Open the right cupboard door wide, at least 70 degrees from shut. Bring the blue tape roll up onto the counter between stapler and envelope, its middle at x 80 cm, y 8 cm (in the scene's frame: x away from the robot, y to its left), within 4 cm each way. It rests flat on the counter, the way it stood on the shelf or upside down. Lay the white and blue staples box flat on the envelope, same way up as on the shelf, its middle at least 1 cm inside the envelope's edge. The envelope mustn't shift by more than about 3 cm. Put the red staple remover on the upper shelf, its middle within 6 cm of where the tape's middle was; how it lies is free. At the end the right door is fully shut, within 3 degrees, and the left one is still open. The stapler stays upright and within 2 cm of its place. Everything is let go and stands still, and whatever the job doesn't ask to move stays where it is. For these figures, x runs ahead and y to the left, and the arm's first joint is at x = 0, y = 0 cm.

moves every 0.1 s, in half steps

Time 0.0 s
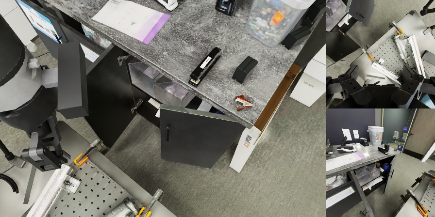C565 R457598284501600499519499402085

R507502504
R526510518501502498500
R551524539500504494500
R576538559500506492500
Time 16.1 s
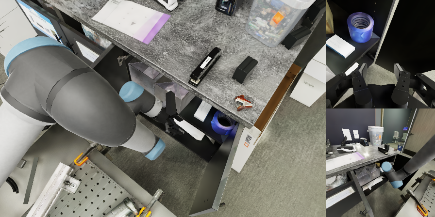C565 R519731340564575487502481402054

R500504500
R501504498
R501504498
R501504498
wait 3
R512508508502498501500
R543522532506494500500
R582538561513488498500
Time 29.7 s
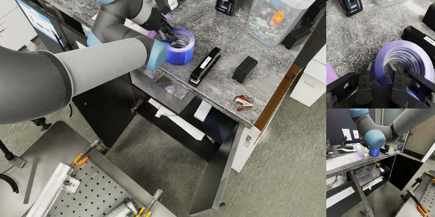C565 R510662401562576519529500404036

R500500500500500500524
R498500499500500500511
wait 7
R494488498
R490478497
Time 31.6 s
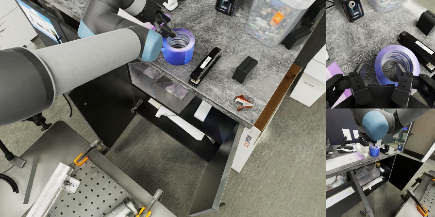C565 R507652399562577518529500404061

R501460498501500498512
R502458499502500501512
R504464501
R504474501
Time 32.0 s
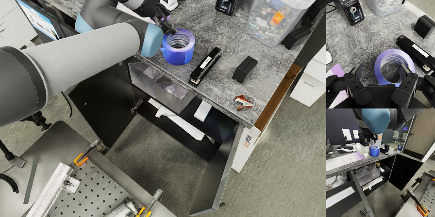C565 R507647399561577519529500404073

R504486501
R502488501
R502490501
R502490501
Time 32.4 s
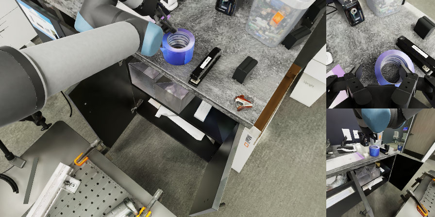C565 R507646399561577519529500404073

R502494501
R502496501
hold
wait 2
R530508476500504500500
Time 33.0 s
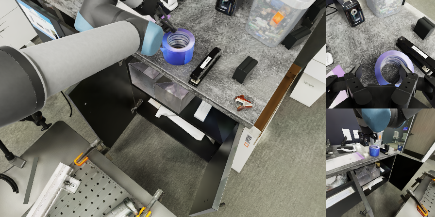C565 R508645398561577519529500404073

R607530411498512501500
R690558322497524503500
R646548356499518502500
R653554319501522502500
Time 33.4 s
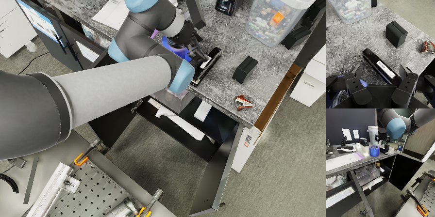C565 R534653374562577511518500402073

R657560280499524504500
R634550309499522504500
R590540341499516504500
R555528387499512502500
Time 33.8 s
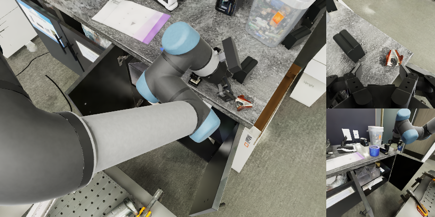C565 R556661341562579503505500400073

R545524407499510502500
R509506478
R498504499
R498504499
R496504499
R496504499
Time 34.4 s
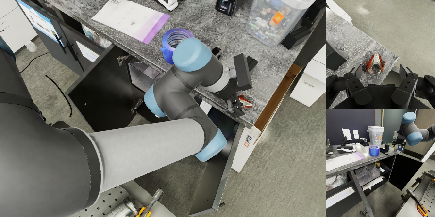C565 R559663334562579502503500400073

R498504499
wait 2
R502510507500502500500
R504520516500506500500
R505524518500508500500
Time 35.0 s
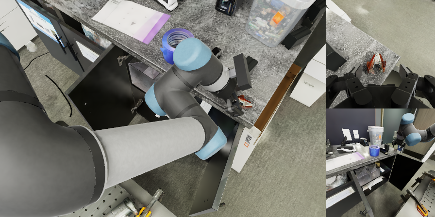C565 R560665335562579500500500400073

R508526515500506500500
R511530512
R511530512500504500500
R512530508
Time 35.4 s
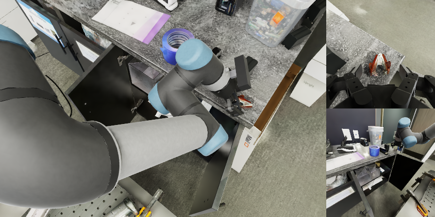C565 R562669337562579499497501400073

R513530504
R514532502
R512528502
R513526500
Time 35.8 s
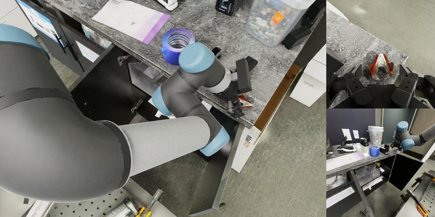C565 R564673338562579499497501400073

R509520499
R506512500499500502460
R502506501499500502460
R502506499498500501460
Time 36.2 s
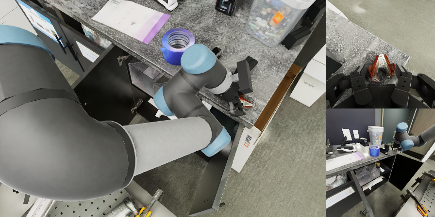C565 R565675338561579498497500400050

R502504499498500499460
R501504498500500500460
R500506500500500500467
R498506499500500500472
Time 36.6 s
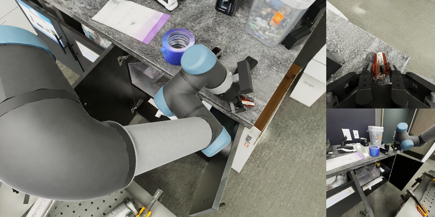C565 R565674338562578498497501400029

R498506499499500502472
R496506499499498502472
R496506499
R496506499
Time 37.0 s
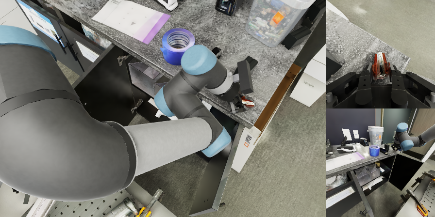C565 R566674338562578499497501400029

R496506499
R496506499
R494494498
R492482500
R492474500
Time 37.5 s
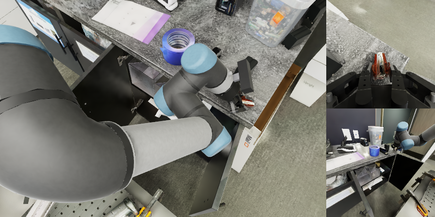C565 R565673337561579499497500400029

R492470500
R491466501
R491462501
R493464504
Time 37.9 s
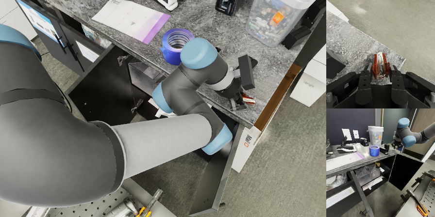C565 R564668337561579498497500400029

R495476503
R495486503
R497492503
R497490503
R499490504
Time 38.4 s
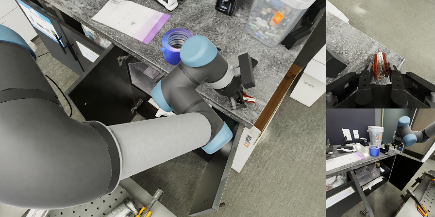C565 R564667337561579498498500400029

R499492502
R499494502
R499496502
hold
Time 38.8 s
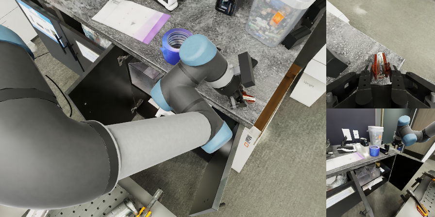C565 R563666337561579499498500400029

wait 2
R490502491499502498490
R462508467499506489490
R426514435499512483490
R400512415498514479490
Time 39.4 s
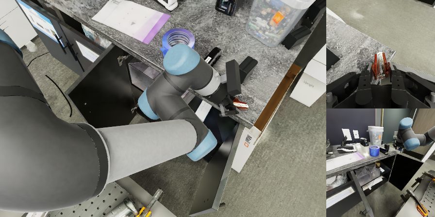C565 R555668330567574495493500400029

R401506413498514479490
R426500435499510483490
R464500468500504492490
R490500493
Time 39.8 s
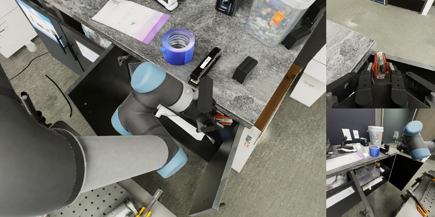C565 R543668320573568491487500401029

hold
hold
hold
R502516501
R502556507500504500490
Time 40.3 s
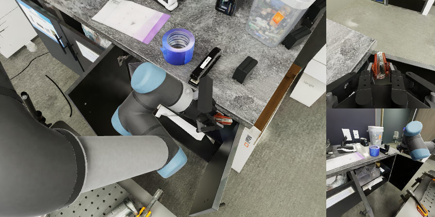C565 R543669320573568491487500401029

R498614512498508499490
R490666514499514498490
R479696508499514496490
R465706500499514496490
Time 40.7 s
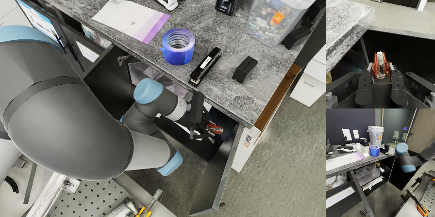C565 R541698322574566485480501402029

R455694490497512495490
R455662484497510497490
R467608486499506498490
R483552493
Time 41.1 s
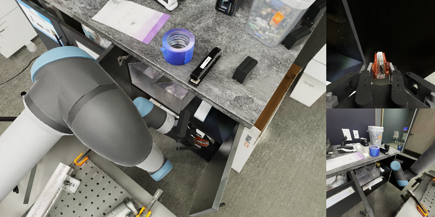C565 R534723320574564480474500403029

R494518498
R498508499
R496508499
R496508499
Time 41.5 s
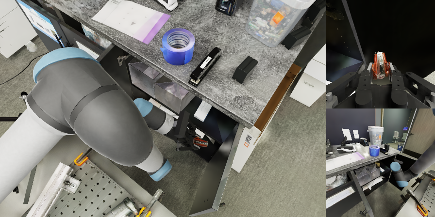C565 R534724320574564480474500403029

R498506499
hold
hold
hold
R506508506
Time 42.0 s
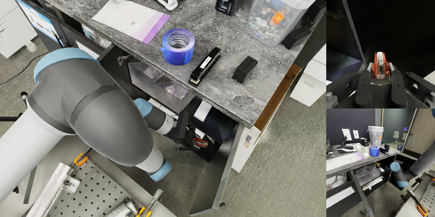C565 R534725320574564480474500403029

R524526524499494504490
R548552548500488508490
R568576571500482513490
R585592584500478513490
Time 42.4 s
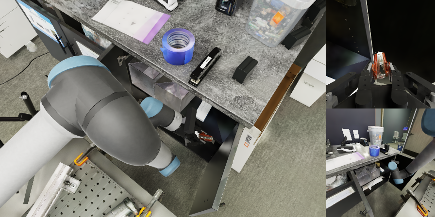C565 R543735330572568486482499402029

R592600591500474513490
R592602589500470513490
R588598583500470513490
R578588572501472511490
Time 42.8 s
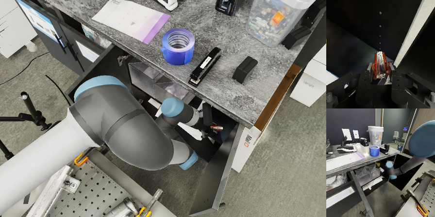C565 R559753347568573500501499400029

R565572560502476507490
R548554542501482504490
R530534524499488504490
R513516506
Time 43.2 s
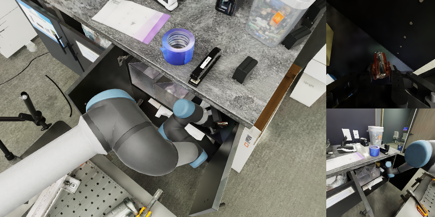C565 R567762355565575508512500401029

R505504497
R503502497
R503500497
R503500497
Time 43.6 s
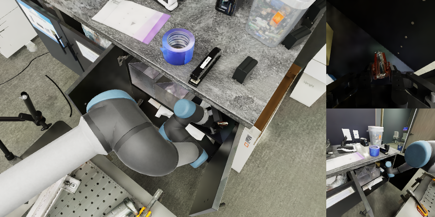C565 R567762355565576508512500401029

hold
hold
hold
R506508500
R512520502
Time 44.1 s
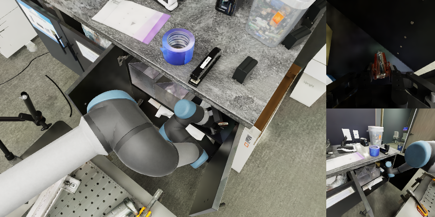C565 R568763355565576508512500401029

R514528502
R510530501
R506530500
R504526499
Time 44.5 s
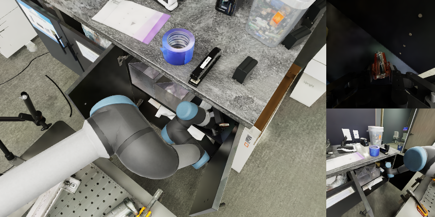C565 R570767355565576508512500401029

R501518498
R499512498
R499510498500500500531
R498508499500500500531
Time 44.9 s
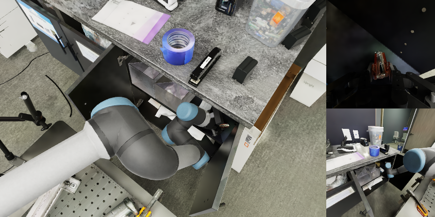C565 R570769355565575508512500401032

R498506499500500500531
R496504499500500500524
R496504499500500500511
R496504499
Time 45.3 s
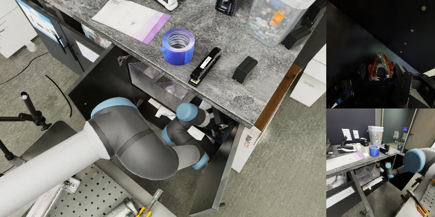C565 R570769355565575508512500401060

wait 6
R496490499
R490478499
R489472501
R491466503
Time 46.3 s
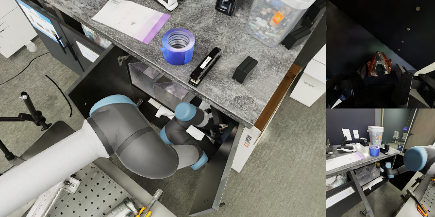C565 R568767354565576507512499401060

R493464504
R494462505
R496462505
R496464505
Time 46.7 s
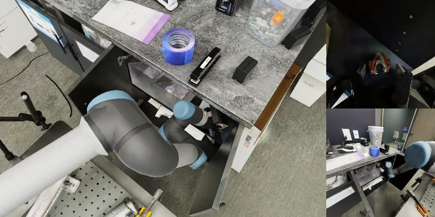C565 R566763354565576507512499401060

R499470504
R503480505
R505486506
R505486506
R505488506
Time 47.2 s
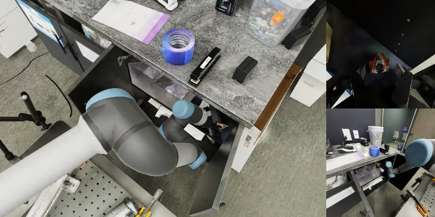C565 R566761354565576507512499401060

R505488506
R503492505
R501494502
R501496502
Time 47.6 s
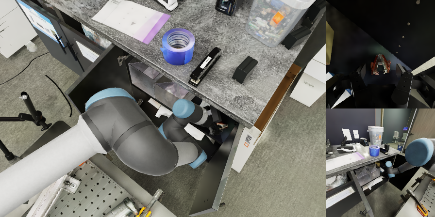C565 R566760354565575508512500401060

hold
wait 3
R492498506500488500500
R481496513499478502500
R474496517499470502500
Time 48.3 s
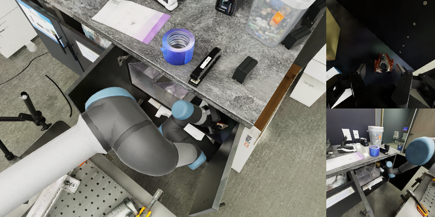C565 R564760356564576513521500402060

R476496516499470502500
R477496514499468502500
R477496514499468502500
R477496514499468502505
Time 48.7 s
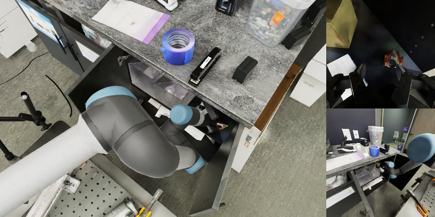C565 R559759360559577526540500408060

R477498514498468501505
R477496514498468501507
R477496514498470501500
R486498506499480502500
